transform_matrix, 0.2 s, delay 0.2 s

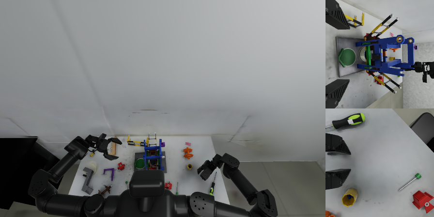R 244 -396 73, -6 13 -99, 73 68 5, 34. L 383 224 216, -3 -82 -57, -100 4 0, 107. Camera -91 -56 1232, 67 -3 -74, -2 -100 2
right matrix: -0.675 0.735 -0.061 0.244 0.724 0.677 0.135 -0.396 0.140 0.047 -0.989 0.073; gripper: 0.034
left matrix: -0.023 -0.999 -0.034 0.383 -0.574 0.041 -0.818 0.224 0.819 0.001 -0.574 0.216; gripper: 0.107

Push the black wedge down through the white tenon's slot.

right matrix: -0.700 0.714 -0.033 0.240 0.711 0.700 0.063 -0.410 0.068 0.021 -0.997 0.069; gripper: 0.035
left matrix: -0.022 -0.999 -0.035 0.383 -0.574 0.042 -0.818 0.224 0.819 0.002 -0.574 0.216; gripper: 0.106
